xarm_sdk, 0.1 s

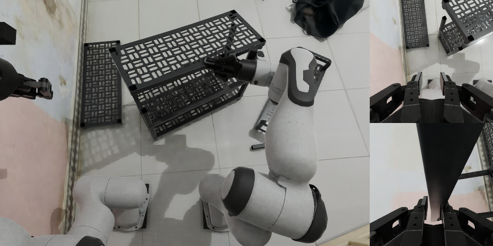R 432 -126 499, 19 98 1, -17 4 -99, 17. L 179 279 747, 28 0 -96, 1 -100 0, 30. Camera -50 -39 1190, 35 0 -94, 1 -100 1
right.set_servo_cartesian([431.5, -126.5, 498.8, -89.5, 9.8, -11.0])
right.set_gripper_position(171)
left.set_servo_cartesian([179.2, 278.9, 746.8, -179.8, -16.0, 0.3])
left.set_gripper_position(299)

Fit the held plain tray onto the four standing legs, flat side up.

right.set_servo_cartesian([424.0, -135.9, 459.9, -89.3, 1.8, -10.0])
right.set_gripper_position(1)
left.set_servo_cartesian([179.7, 278.5, 746.8, -179.8, -16.1, 0.3])
left.set_gripper_position(297)
